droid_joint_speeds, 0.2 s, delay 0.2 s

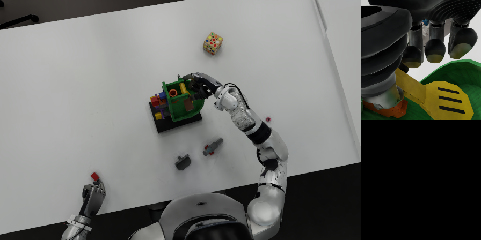R joints -51 -41 35 2 15 35 26, 386 -17 188, -12 82 -55, -99 -15 -1, 26, tips -8 -80 132, -9 -118 132, 2 -77 89, 16 -82 84, 33 -86 75. L joints 57 56 16 -3 110 6 52, 156 347 37, 65 43 -62, 55 -84 0, 25, tips -5 77 133, -7 115 132, 3 80 84, 18 83 80, 32 84 73. Camera 136 38 864, 24 -4 -97, -17 -99 0

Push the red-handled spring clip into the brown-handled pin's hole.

[0.00, 0.00, 0.00, 0.00, 0.00, 0.00, 0.00, 0.67, 0.000, 0.000, 0.000, 0.000, 0.000, 0.000, 0.000, 0.000, 0.000, 0.000, 0.000, 0.000, 0.000, 0.000, 0.000, -0.29, 0.25, -0.57, 0.30, -0.16, 0.35, -0.09, 0.66, 0.000, 0.000, 0.000, 0.000, 0.000, 0.000, 0.000, 0.000, 0.000, 0.000, 0.000, 0.000, 0.000, 0.000, 0.000]
